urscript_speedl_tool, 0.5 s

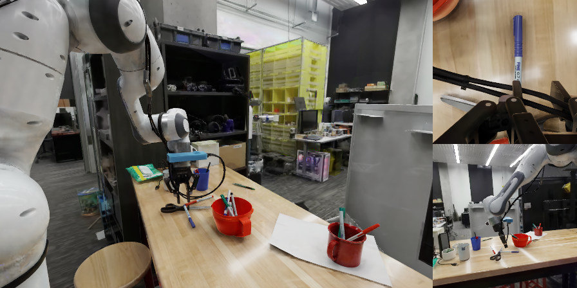R -128 361 731, 10 95 -30, -93 -2 -37, 34. Camera 432, 0 20 98, 100 1 0

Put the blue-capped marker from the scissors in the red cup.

speedl(in_tool([-0.012, 0.002, 0.027, 0.02, 0.09, -0.01]), a=5)
rq_move(156)
